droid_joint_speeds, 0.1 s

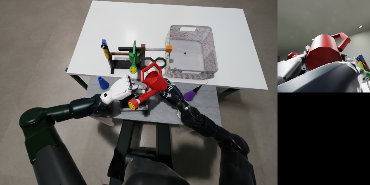R joints -39 -35 54 -24 78 -4 -29, 402 3 238, 9 77 63, 95 11 -28, 69, tips -15 66 175, -16 150 183, -23 96 122, -42 99 120, -60 102 115. L joints -46 55 -65 -24 16 -7 46, 350 61 266, 13 -96 -25, 33 -20 92, 27, tips -4 96 169, -6 144 179, 4 105 117, 24 109 118, 42 111 116. Camera 171 60 717, 36 6 -93, 13 -99 -1

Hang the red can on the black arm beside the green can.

[-0.03, 0.01, 0.02, -0.03, 0.03, -0.01, -0.01, 0.76, 0.000, 0.000, 0.000, 0.000, 0.000, 0.000, 0.000, 0.000, 0.000, 0.000, 0.000, 0.000, 0.000, 0.000, 0.000, 0.00, -0.03, -0.05, 0.00, 0.07, 0.00, 0.01, 0.56, 0.000, 0.000, 0.000, 0.000, 0.000, 0.000, 0.000, 0.000, 0.000, 0.000, 0.000, 0.000, 0.000, 0.000, 0.000]
